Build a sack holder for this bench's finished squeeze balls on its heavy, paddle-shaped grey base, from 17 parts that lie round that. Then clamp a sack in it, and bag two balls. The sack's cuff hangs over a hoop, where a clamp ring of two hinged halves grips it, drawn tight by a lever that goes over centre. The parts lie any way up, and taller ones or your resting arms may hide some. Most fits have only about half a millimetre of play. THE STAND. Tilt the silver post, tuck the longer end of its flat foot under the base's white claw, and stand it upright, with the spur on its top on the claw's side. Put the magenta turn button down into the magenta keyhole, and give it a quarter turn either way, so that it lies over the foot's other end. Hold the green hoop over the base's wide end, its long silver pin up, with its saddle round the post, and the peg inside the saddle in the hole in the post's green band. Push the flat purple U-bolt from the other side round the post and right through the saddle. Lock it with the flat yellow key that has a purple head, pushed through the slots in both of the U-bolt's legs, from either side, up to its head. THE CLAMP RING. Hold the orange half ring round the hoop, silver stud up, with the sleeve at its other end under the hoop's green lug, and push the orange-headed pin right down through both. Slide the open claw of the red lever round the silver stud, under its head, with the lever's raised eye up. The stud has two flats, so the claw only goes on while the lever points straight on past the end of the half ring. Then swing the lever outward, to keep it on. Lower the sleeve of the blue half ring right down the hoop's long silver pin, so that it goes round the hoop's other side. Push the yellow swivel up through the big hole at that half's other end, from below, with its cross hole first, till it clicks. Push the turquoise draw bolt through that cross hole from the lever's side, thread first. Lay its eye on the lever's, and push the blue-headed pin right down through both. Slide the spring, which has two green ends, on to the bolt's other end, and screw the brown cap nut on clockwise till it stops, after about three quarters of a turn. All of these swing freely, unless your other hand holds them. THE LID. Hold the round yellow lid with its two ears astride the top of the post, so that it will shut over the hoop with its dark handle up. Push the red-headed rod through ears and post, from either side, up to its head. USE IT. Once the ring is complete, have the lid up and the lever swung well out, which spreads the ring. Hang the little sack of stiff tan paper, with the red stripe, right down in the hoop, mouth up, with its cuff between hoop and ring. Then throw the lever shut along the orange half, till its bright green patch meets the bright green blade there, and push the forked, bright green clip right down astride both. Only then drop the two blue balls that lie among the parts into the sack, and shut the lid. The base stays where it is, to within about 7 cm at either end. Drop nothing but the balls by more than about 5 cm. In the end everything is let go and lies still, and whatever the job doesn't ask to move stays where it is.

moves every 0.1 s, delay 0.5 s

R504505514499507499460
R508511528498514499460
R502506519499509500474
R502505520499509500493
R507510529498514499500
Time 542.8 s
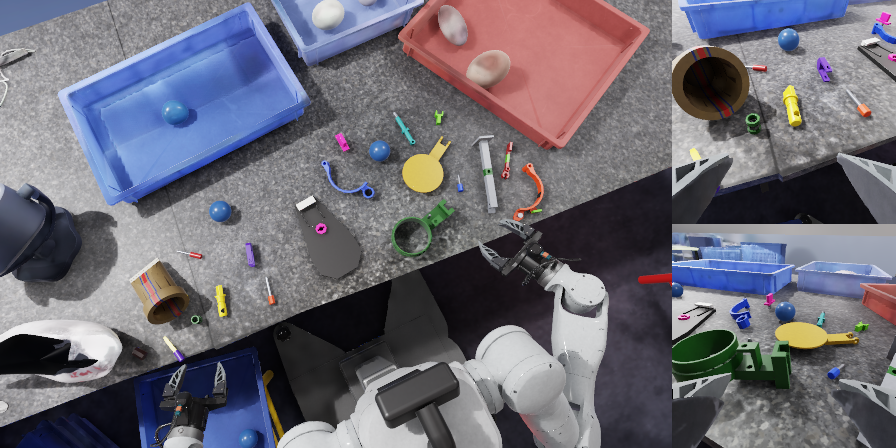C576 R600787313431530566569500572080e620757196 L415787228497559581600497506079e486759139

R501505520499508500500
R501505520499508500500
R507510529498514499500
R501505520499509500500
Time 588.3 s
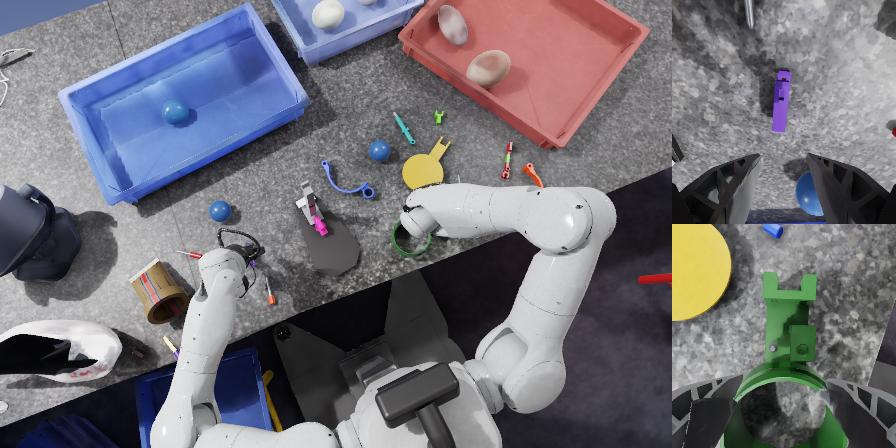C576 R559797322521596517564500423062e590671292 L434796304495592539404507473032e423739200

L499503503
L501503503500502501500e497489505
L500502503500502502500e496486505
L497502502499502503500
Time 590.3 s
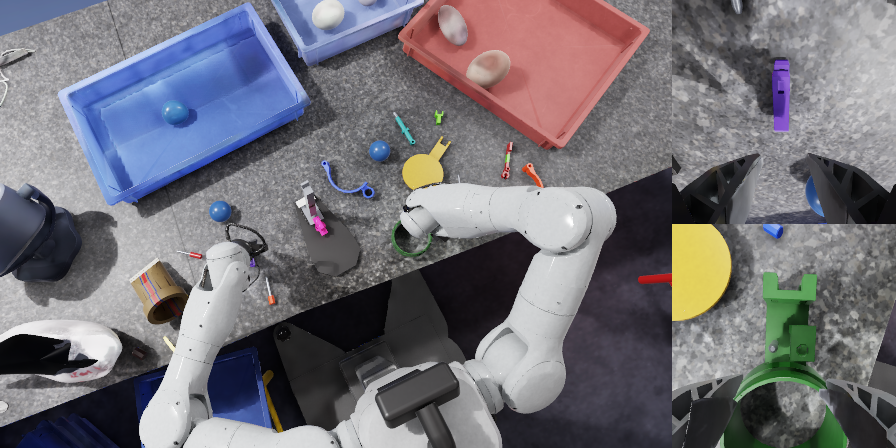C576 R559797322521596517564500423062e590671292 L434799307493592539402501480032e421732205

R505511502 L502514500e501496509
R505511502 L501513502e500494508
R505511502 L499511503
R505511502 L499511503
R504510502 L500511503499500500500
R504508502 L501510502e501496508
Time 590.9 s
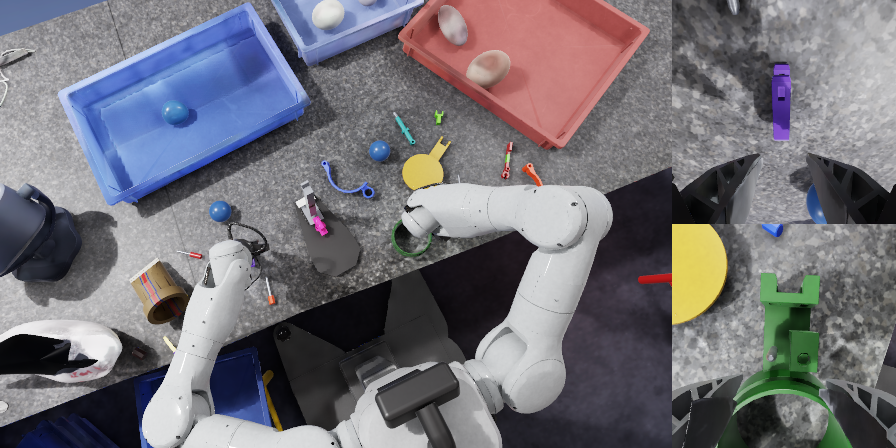C576 R561800323521596518564500423062e590673293 L435804307492593537402500479032e422732207

R503507501 L500507501e500493506
R502507501 L499503501
R502507501 L500502501
R502507501 L501501502
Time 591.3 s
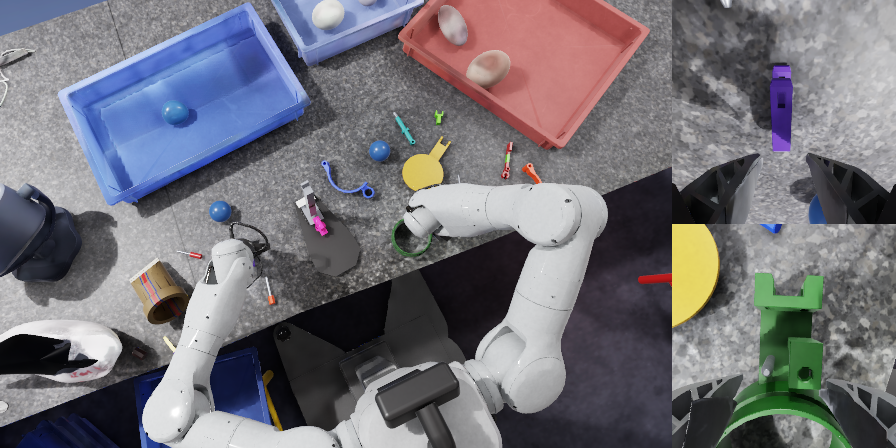C576 R563805324521596517564500423062e590676295 L434808309492593536402500479032e422731209

R502506501 L500501501
R501506501 L500502501e499492504
R501505501 L500502501e499491505
R501504501
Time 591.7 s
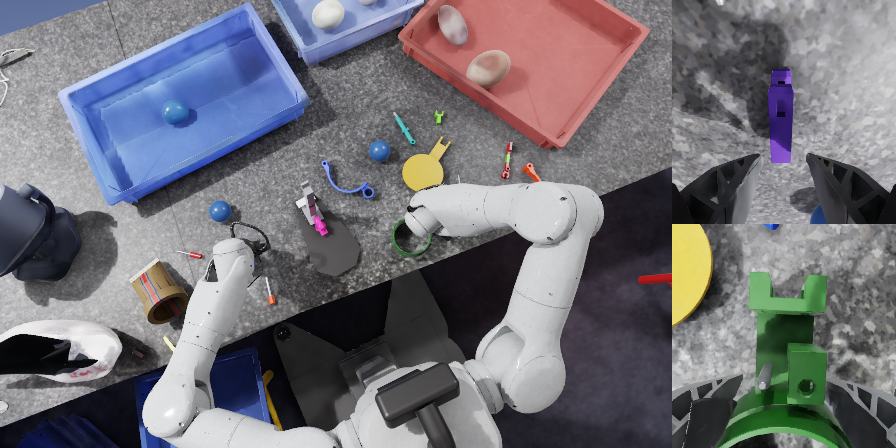C576 R564807325521596517564500423062e590678296 L434811309492593535402500479032e422730211

R501504501 L501501501
R500503500 L502501501
R501503500 L501502501
R501503501 L500503501
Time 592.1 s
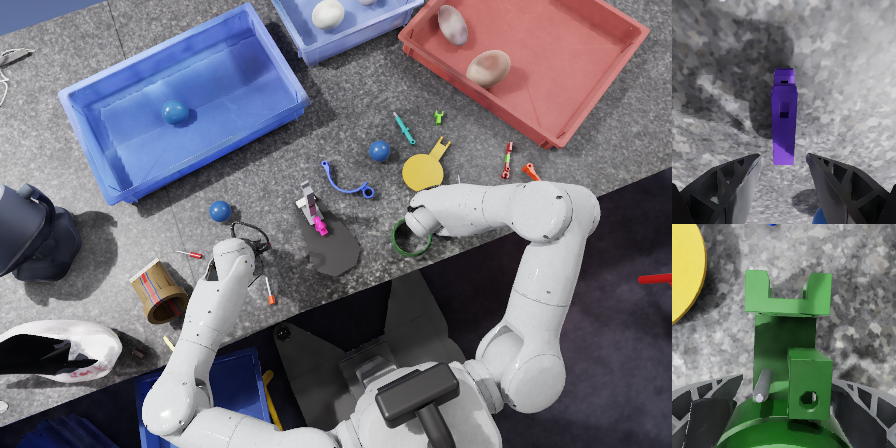C576 R565810325521596517564500423062e589680297 L434811309492593535402500479032e422729211

R501504501 L500504502e500494505
R501504501 L500505501e500493506
R500504500 L499502500
R500504501
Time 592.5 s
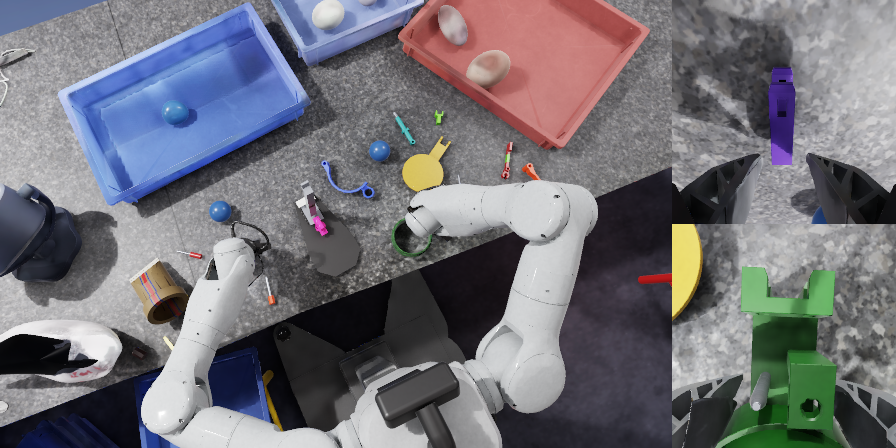C576 R565811325521596517564500423062e589681297 L434811310492593535402500479032e422727212

R501504501
R500503501
R500501500501500500460 L500500501500500500468
R499500500501500500460 L500500501500500500468
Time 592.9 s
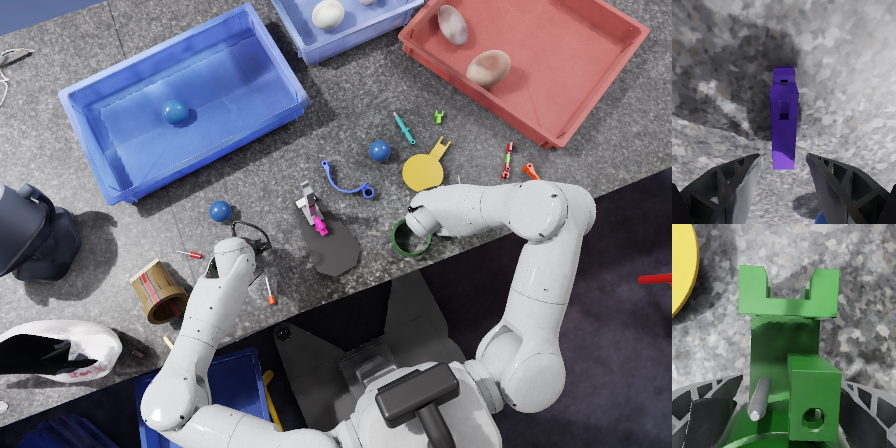C576 R565813326521596517564500423062e589682298 L434813310492593535402500479032e422726213

R499500499500500500460 L500500500500500500482
R499500499500500501460 L500500500500500500487
R499500499500500501460 L500500500500500500487
R499500499500500500460 L500500500500500500487
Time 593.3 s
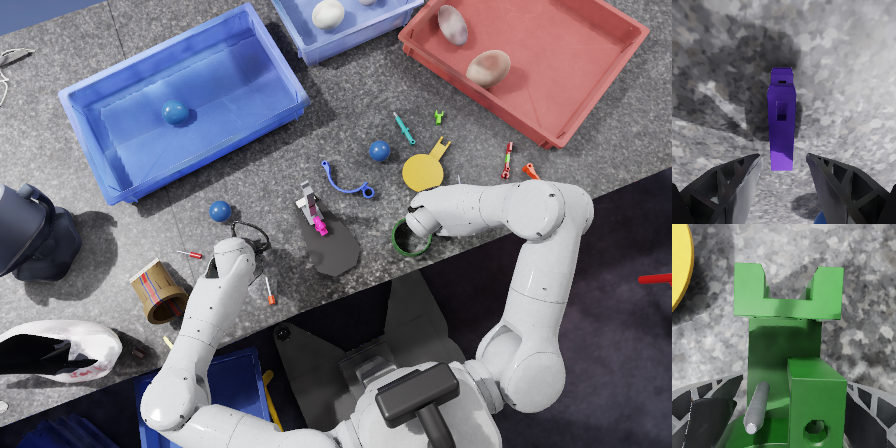C576 R565814326521596518564500423048e589683298 L434813310492593535402500479018e422726213

hold
hold
hold
hold
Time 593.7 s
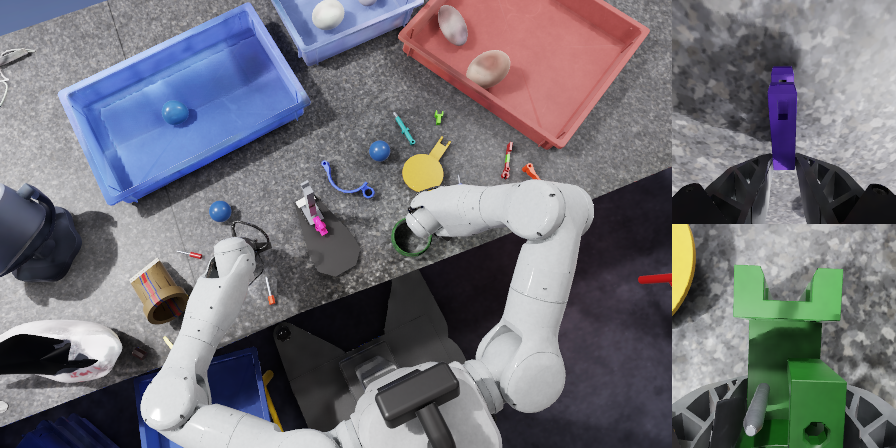C576 R566814326521596518564501423044e589683298 L434813310492593535402500479014e422726214

R499494499 L501494501
R497489499500499500490 L501488502500500499490
R496485501500498500490 L501485503501500498490
R496484502500497500490 L500484503
R496483503 L501484502501500499490
R496483503501498500490 L502484503502500498490
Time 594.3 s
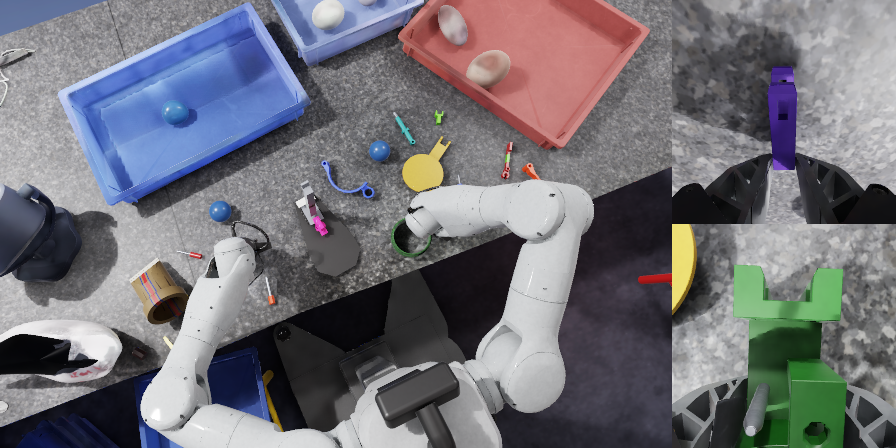C576 R565814326521596518564500423044e589682298 L434813310492593535402500479014e422726214

R497487502 L500487503
R493491501501496500490 L502491505501499497490e499491501
R489494499500493500490 L504493507502499494490e499491502
R485494498500492500490 L503494508503499494490
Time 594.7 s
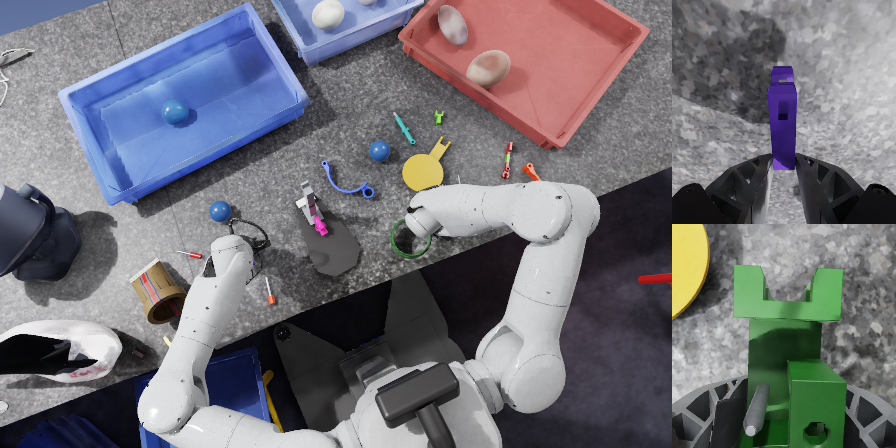C576 R564809325521596517566499425044e589679296 L435808311494593535402502479014e422724213

R485494499500492500490 L503496508503499494490
R485495499500492501490 L503496508503498494490
R492496500500495500490 L501497505502498496490
R491496500500495500490 L502497505502499496490
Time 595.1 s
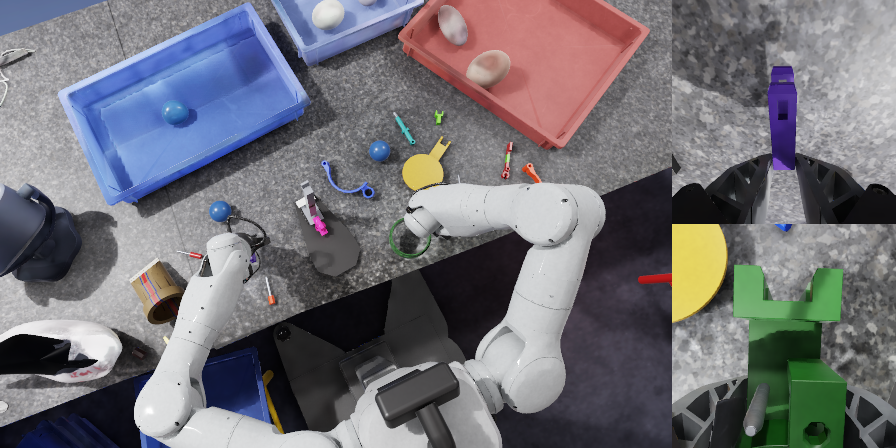C576 R561804324519596518570499429044e588675295 L437803313500593538403508478014e421722213

R488495500500493500490 L503497506502499494490
R485494499500493500490 L504496507503498494490
R486494499500493500490 L504496508503498494490e500496502
R485495499500492500490 L505496508502499493490e500496503
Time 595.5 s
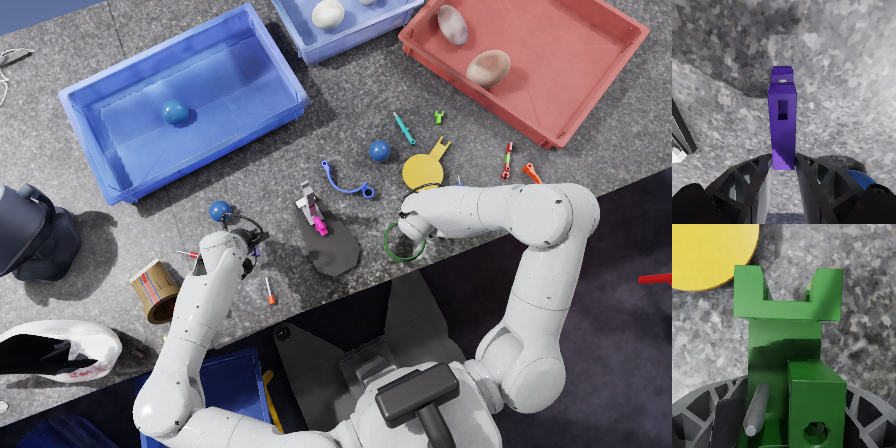C576 R556803323517597519577499436044e585674294 L438801316506591541404517477014e421721213

R491496500500495500490 L500497505501499497490
R491496500500495500490 L502497505502499497490
R489495500500493500490 L504496507503499494490
R485494499500492501490 L504496507503499493490
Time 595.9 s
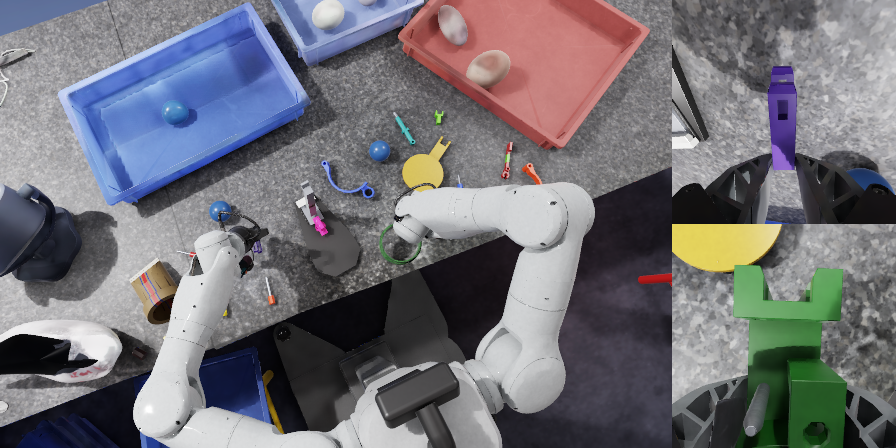C576 R551802322516597520582498443044e583673294 L440800318512589544406525476014e421722213

R485494499500493500490 L504496507502499494490
R486495499500493500490 L505496508503499493490
R491496501501495500490 L503497506502499496490
R491496502501495500490 L501498505501498496490
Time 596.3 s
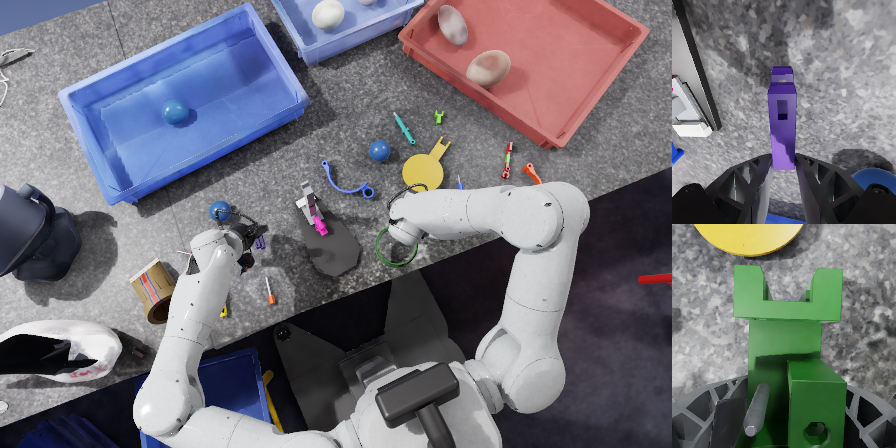C576 R546801320513597520588498452044e580672293 L442799321519586548409534476014e421721213

R487495500500493500490 L505496507502499494490
R485494500500493501490 L505496508503499494490
R485494501500493501490 L505496508503498494490
R485494501500492500490 L505496508503498493490
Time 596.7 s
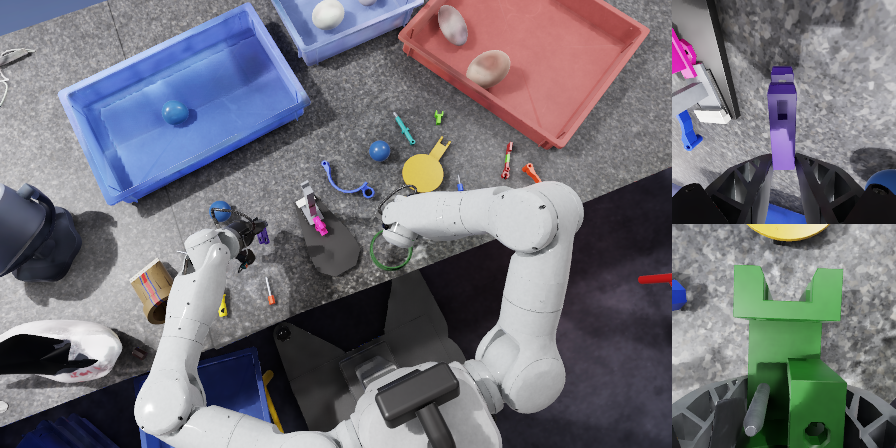C576 R542799319511597520592497460044e577671293 L443797323525583550412541476014e421722214

R490495502501495500490 L503497505502499496490
R490495502501496500490 L502498505501499496490
R488495501500494500490 L505496507502499494490e501498504
R485494500500492501490 L505496507503499493490
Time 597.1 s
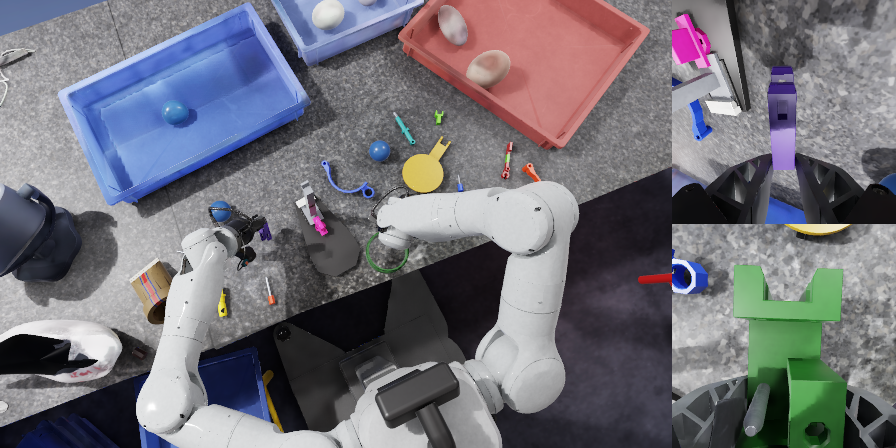C576 R537798318509598520595497468044e575670292 L445796326530579553416549476014e422723214

R485494500501492501490 L503496507503499494490
R485494500501493500490 L504496508503499494490
R490495501500496500490 L503498505501499496490
R490495502500495500490 L503498505501499496490
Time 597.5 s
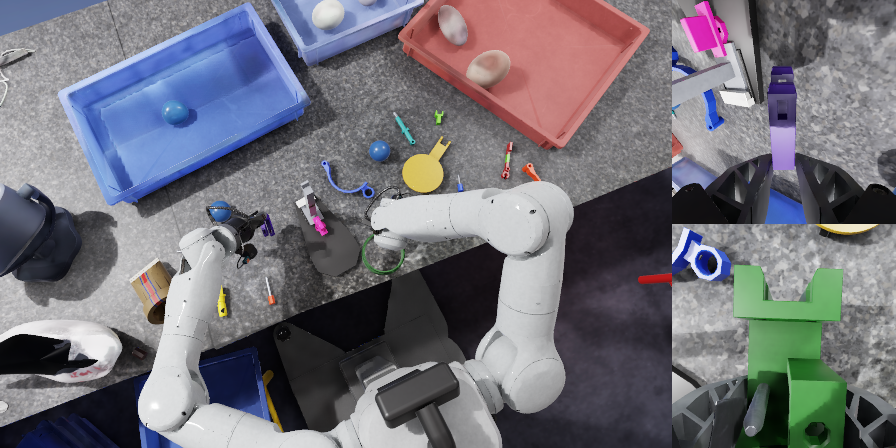C576 R532797316507598519597497478044e573670291 L447794329537574557422557476014e422724215

R488495502501493500490 L504496507503499494490
R485494501501493501490 L505496508503499493490
R485494500500493501490 L504496508502498493490
R484494500500492501490 L505495508503498493490
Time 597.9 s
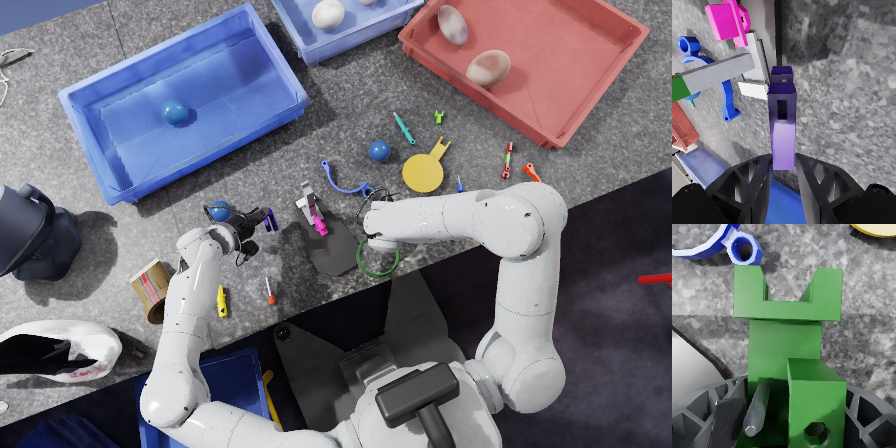C576 R528796315505598519599497486044e570669291 L449793331541569559426563477014e423724216

R489496502501495500490e491496495 L503498504502499496490
R490496502501496500490e490495494 L503499504501499496490
R488494502500494500490 L505496507502499494490
R485493501500493501490 L506495508503499493490
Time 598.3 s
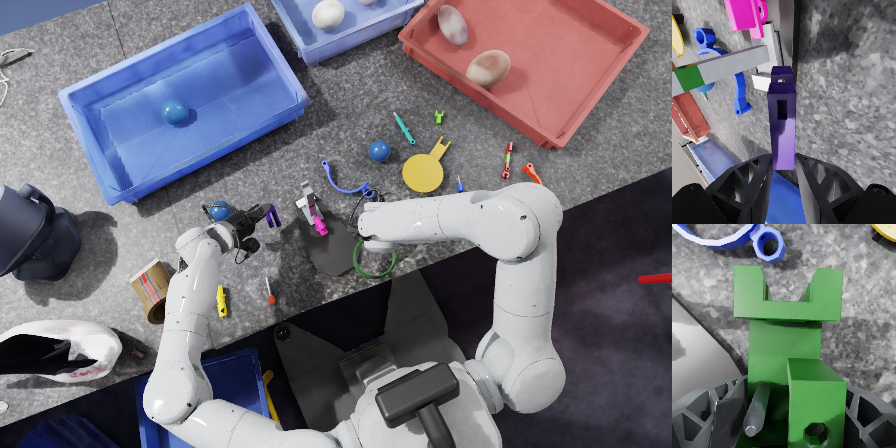C576 R522794314503598519600497497044e568669290 L451791334546563563433571478014e423726217

R484494501501493501490 L505496508503499493490
R485494500500492501490 L504496508503499494490
R490495502500495500490 L503498504501499496490
R490496502501496500490e489495493 L503497504501499496490
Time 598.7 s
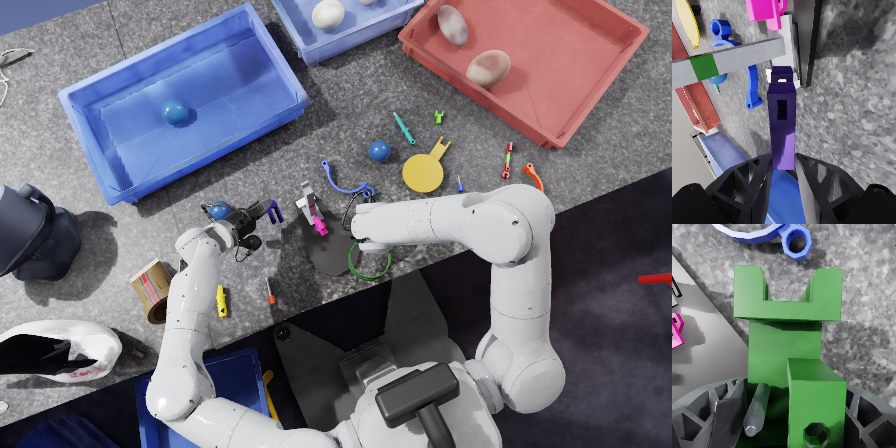C576 R518793313502598518600497506044e565668289 L452790336550557565439576480014e424727218

R487496500501494500490e486495491 L504496507502499494490
R486494501501493500490 L505496508503499493490
R485493502500492501490 L505497507503499493490
R484493501500492501490 L505496507503498493490
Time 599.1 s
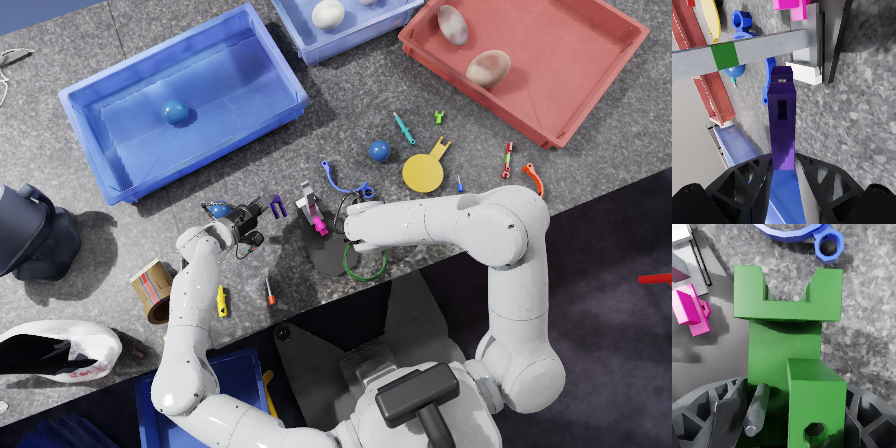C576 R513792312499599517599498515044e563668288 L454788339553551567445581482014e425729220

R484494500500493501490e487496491 L505496508502498493490
R484495499500493501490e485496490 L505496508502499493490
R486494502501493500490 L505495508503499493490
R485493503501492500490 L505496507503499493490
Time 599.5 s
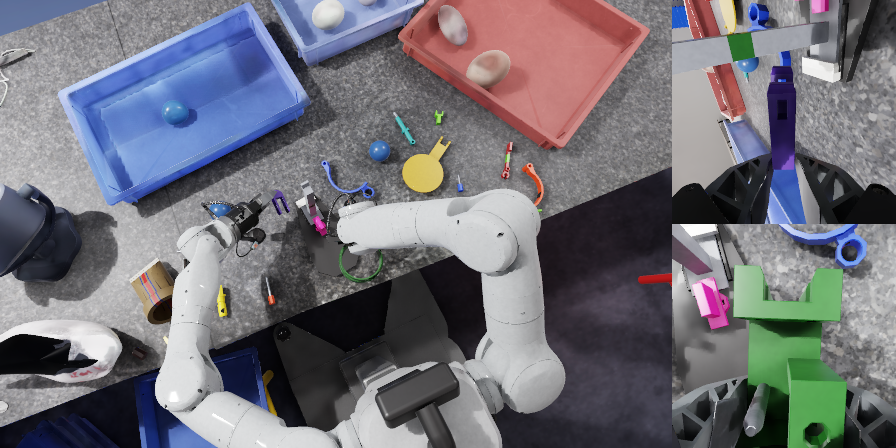C576 R508791310498599516597498525044e558667285 L456787342556544570453587484014e427731221

R484494501501492501490 L505496507503499493490
R484495503500494501490 L505496507502498493490
R486496506500495500490e485500492 L504496507502498493490
R485496509501496500490e483500490 L504496507503499494490
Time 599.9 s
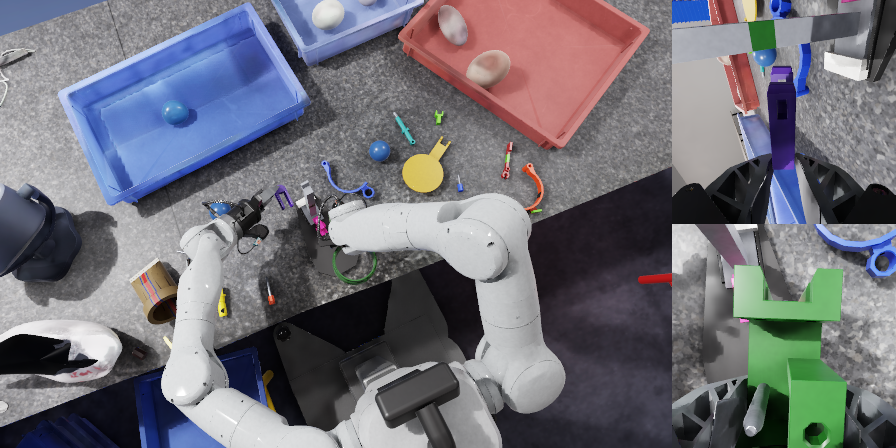C576 R503790309496599514594499534044e555666283 L458785345559536572461591486014e429733223

R487496511501496500490 L504497507503499494490
R487496511501496501490 L504497506502499494490
R490498508500497500490 L504497505501499495490
R494498505e490499492 L504496506502499495490
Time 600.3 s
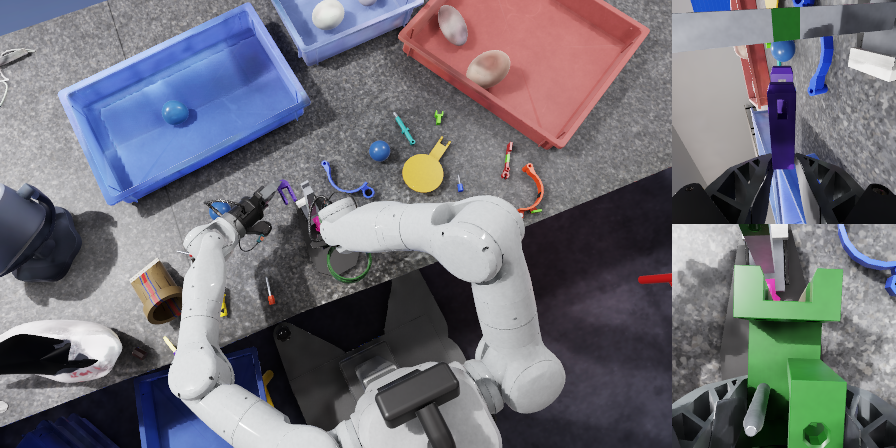C576 R496788309493599512589500545044e551667282 L460783348560527575471595489014e431736226

R497498504e490496490 L505496506503499494490
R501497505 L504497506502499494490
R500497505 L503498506501499494490
R499498503 L503497505502499495490
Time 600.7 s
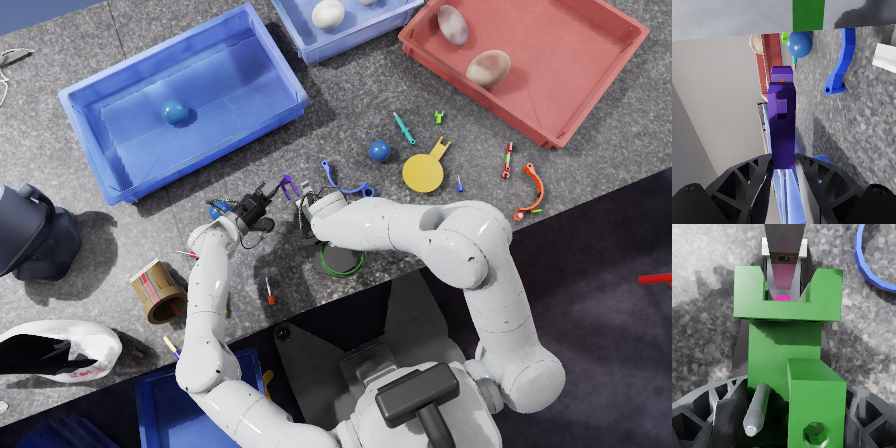C576 R492787311493599512587500549044e547667280 L461782350561520577478597492014e434738228

R499498503 L503497504502499495490
R499498503 L502498504501499496490
R500498502e496497494 L503498502501500497490
Re495497494 L504498499501500497490
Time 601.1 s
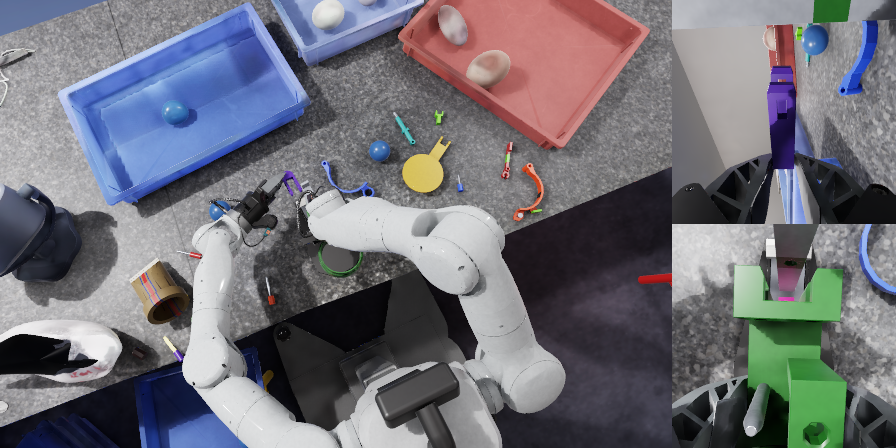C576 R492787312493599512587500550044e545667278 L463780353561513578485599495014e436740230

L504499498
L504499498501500498490
L504498498501499497490
L504499498501499497490
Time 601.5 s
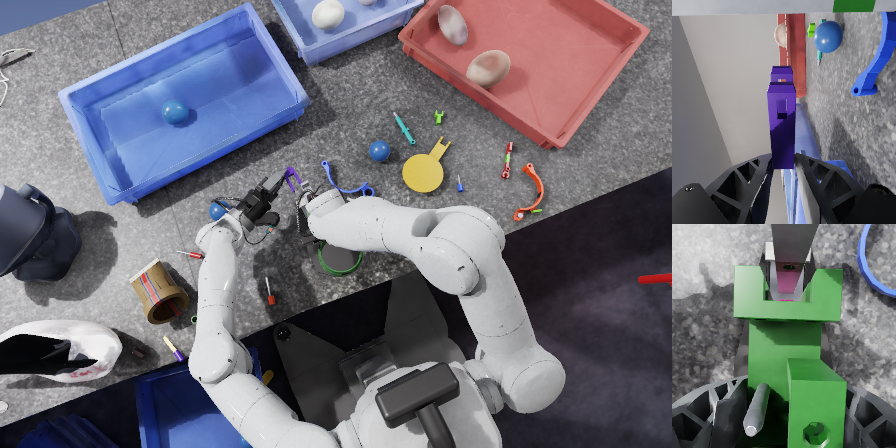C576 R491787312493599512587500550044e545667278 L464779355561507579492600497014e438742231

L504498498
L503498498501500498490
L503497498501500497490
L504499498501499497490
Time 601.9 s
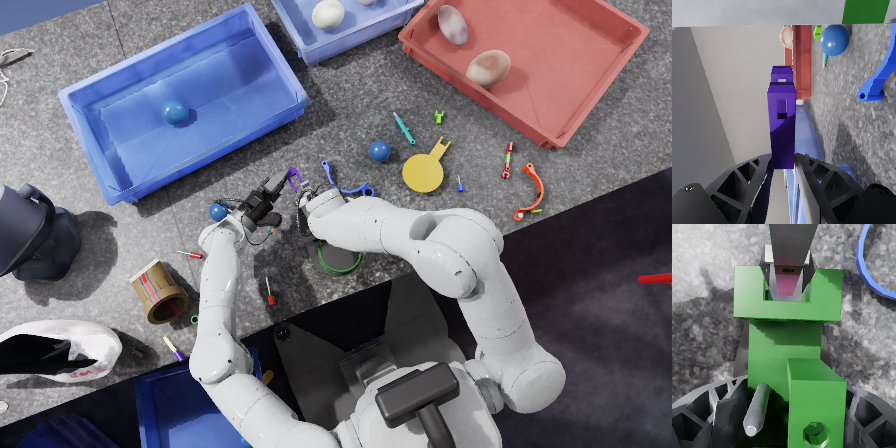C576 R491786313493599513587500550044e544667277 L466779354560505580495600498014e438742231

L503498498
L502499498
hold
hold
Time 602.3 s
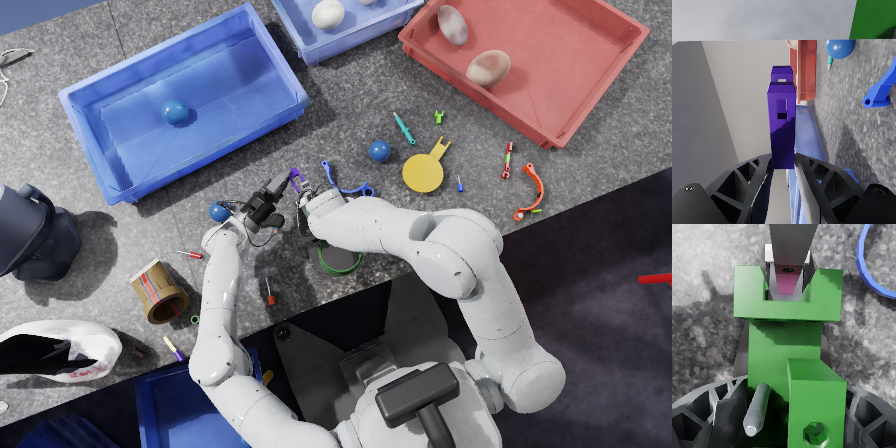C576 R491786313493599512587500550044e544667277 L467778353561503580497600499014e438743230

hold
R498500503
R497500506501500501490
R496500508
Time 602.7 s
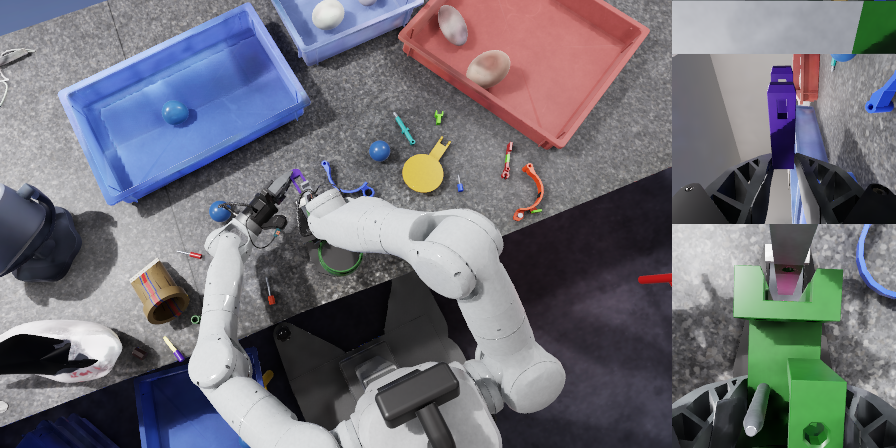C576 R491786313493599512587500550044e544667277 L468778353560501580499600499014e438744229

R497501507
R497500505
R498501503
hold
hold
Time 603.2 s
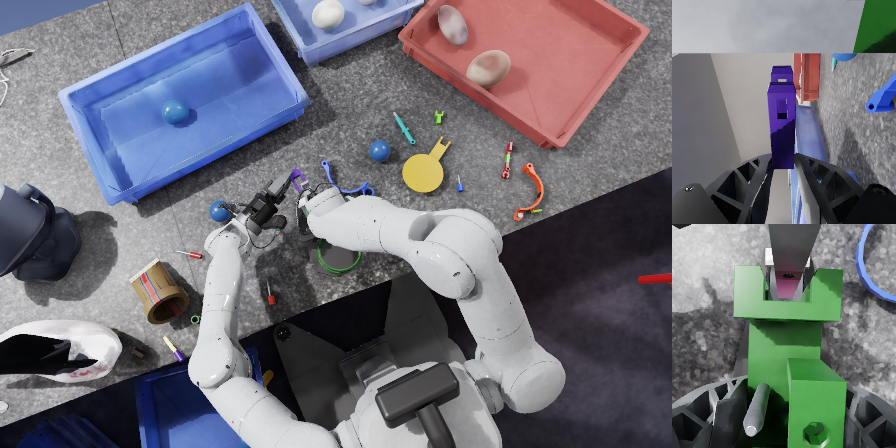C576 R491786314492599513587500550044e543667277 L468778353560501580499600500014e438744229

R500500502
R499500502
R499500503
R499501502
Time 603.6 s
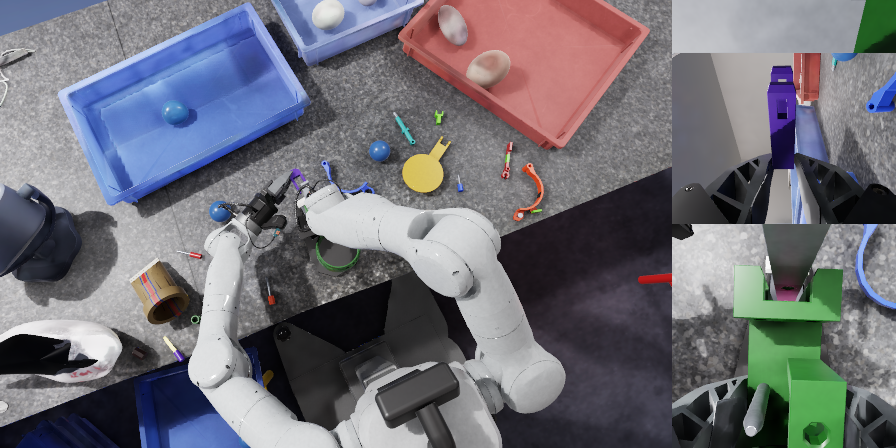C576 R490786315492599513587500550044e543668277 L468778353560501580499600500014e438744229

R499500502
R499500502
R499500503
R499500503
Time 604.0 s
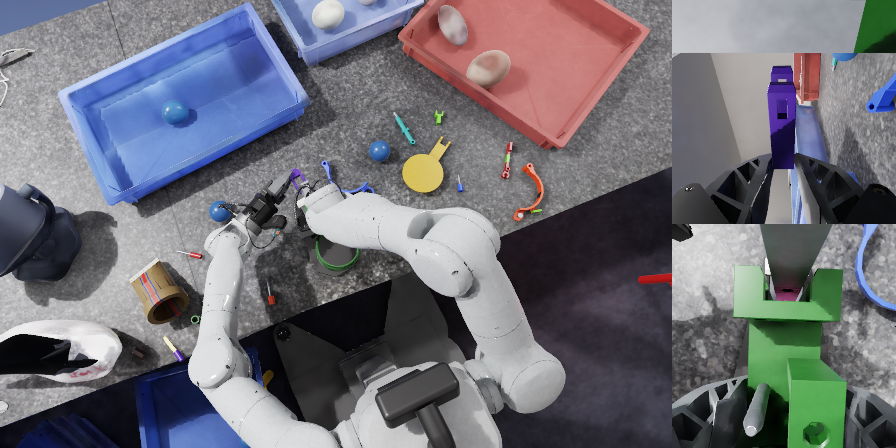C576 R490786316492599513587500550044e543668278 L468778353560501580499600500014e438744229

R498500502
hold
hold
hold
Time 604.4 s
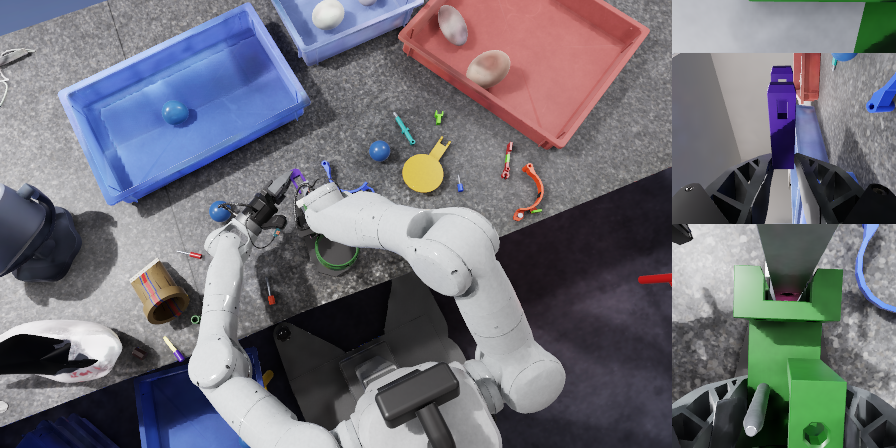C576 R489786317492599513587500550044e543669278 L468778353560501580499600500014e438744229

hold
R499500502
R498500504
R498500505
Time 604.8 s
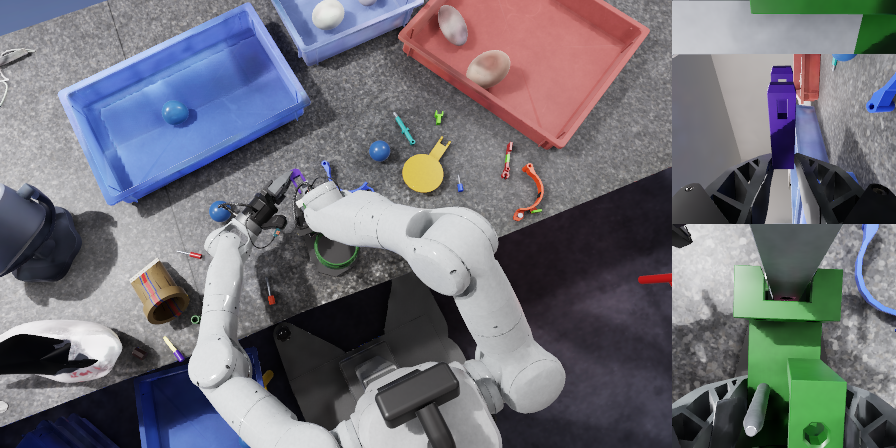C576 R489786317492599513587500550044e543669278 L468778353560501580499600500014e438744229

R498500504
R497500504
R497500504
R498501502
R500501501
hold
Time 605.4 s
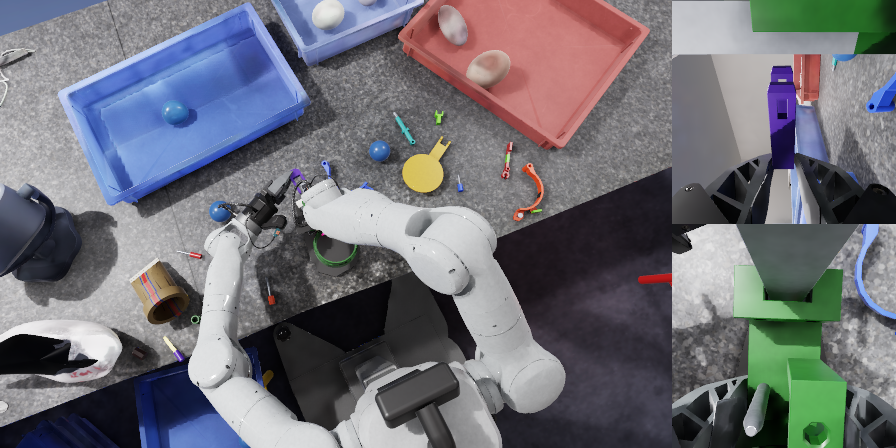C576 R488786319492599513587500550044e542670279 L468778353560501580499600500014e438744229

hold
L502500499501501500490
L503500498
L503503497500502500490
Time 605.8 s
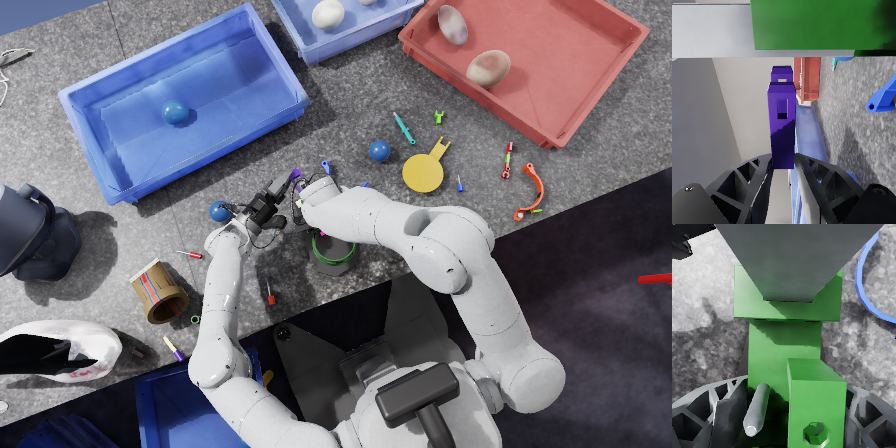C576 R487786319492599513587500550044e542671279 L468778353560501580499600500014e438744229

L504503496
L503503496500502501490
L503503497
L501502499
hold
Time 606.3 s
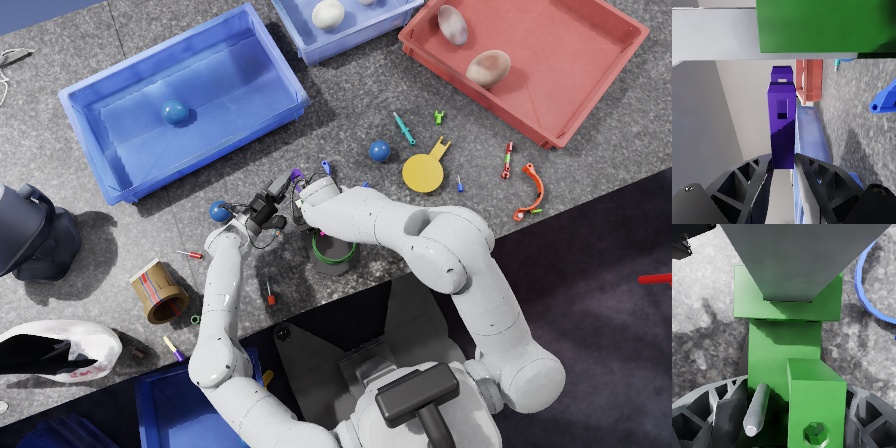C576 R487786320492599513587500550044e542671279 L469777352561499579500600501014e438744229

hold
hold
hold
L501502500
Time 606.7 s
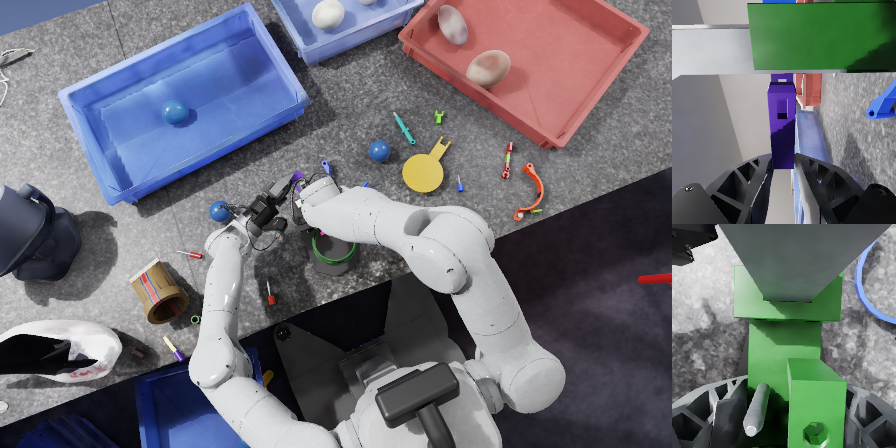C576 R487786320492599513587500550044e542671279 L469778351562499578499600501014e438744229

L501502500
L501501499
hold
L501500498
L500501498
L500501498
L501501498
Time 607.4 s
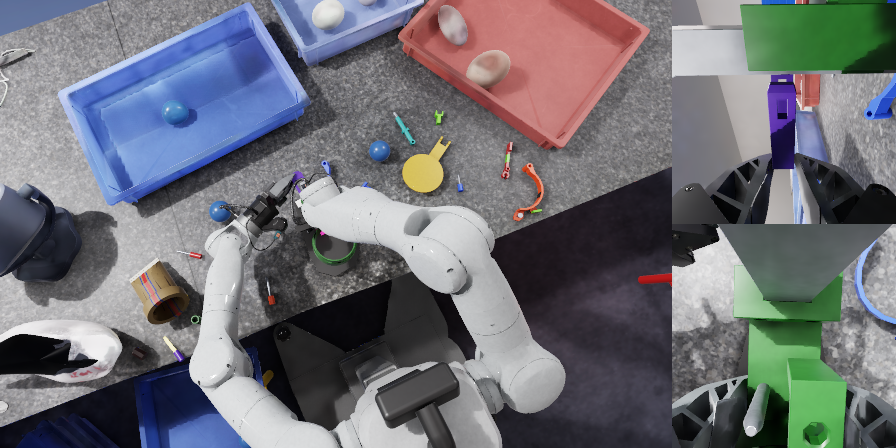C576 R487786320492599513587500550044e542671279 L469778351562500578499600501014e438744229

L501500498
L501500498
L501500497
L501500497
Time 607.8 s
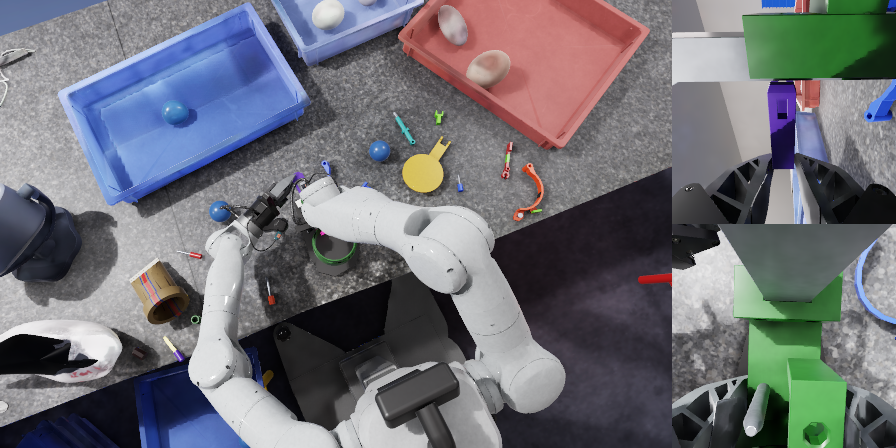C576 R487786320492599513587500550044e542671279 L470778350563500578499600501014e437744228

L502500497
L502500497
L502500496
L502499496
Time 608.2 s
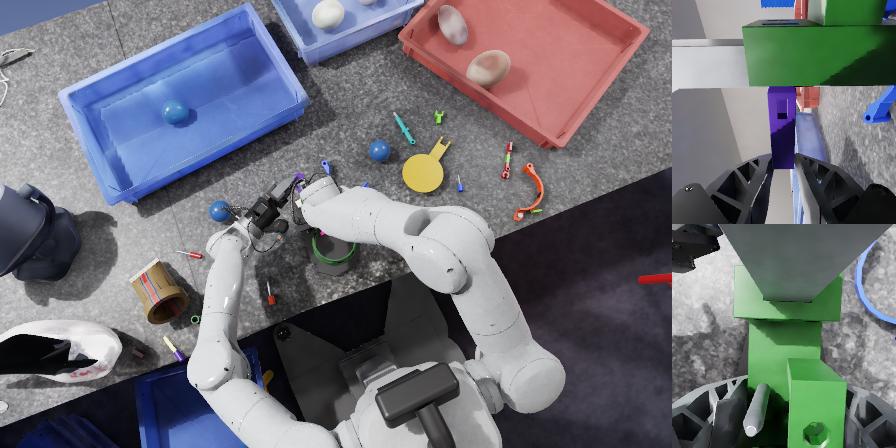C576 R487786320492599513587500550044e542671279 L471779350563500578499600501014e437744227

L501499498
hold
hold
hold
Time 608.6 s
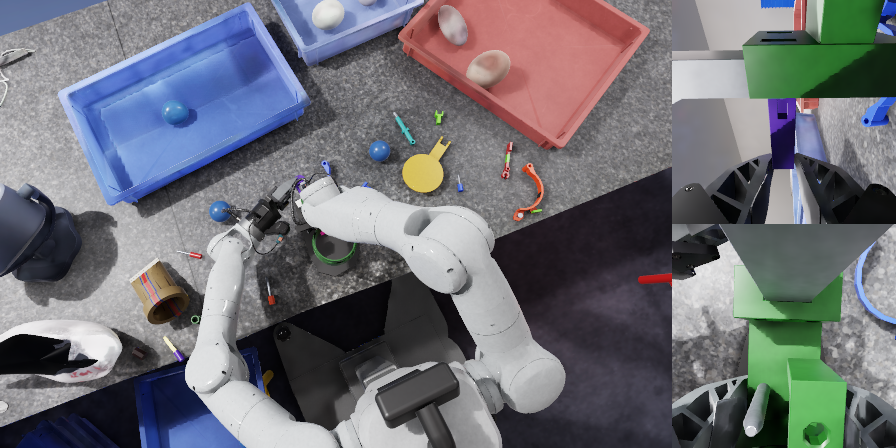C576 R487786320492599513587500550044e542671279 L471779348563500578499600501014e436744226

L501500497
L503500494
L504500493
L502500496
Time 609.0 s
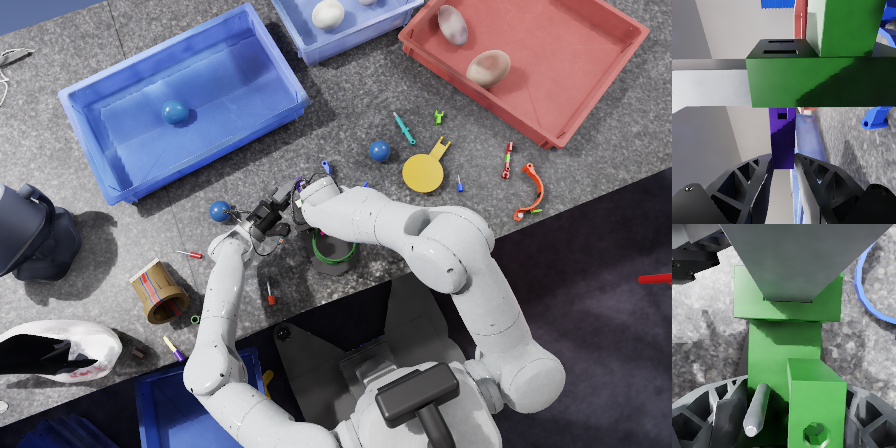C576 R487786320492599513587500550044e542671279 L472779348563500578499600501014e435744225

L502500497
L502499496
L502499495
L502500496
L502500497
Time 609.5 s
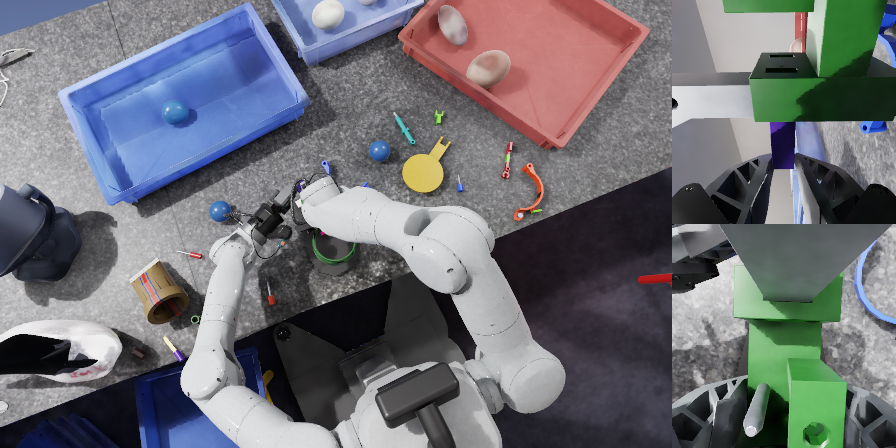C576 R487786320492599513587500550044e542671279 L473778346563500578499600501014e434744223

L502500497
L502499497500499500490
L502499496
L502499496
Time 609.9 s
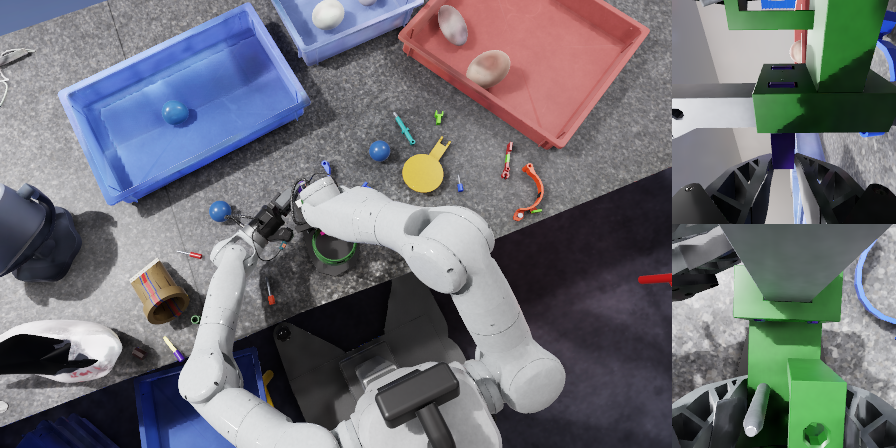C576 R487786320492599513587500550044e542671279 L474778344563500578499600501014e433744221

L502500496
L501500497
L502500497
L502500497
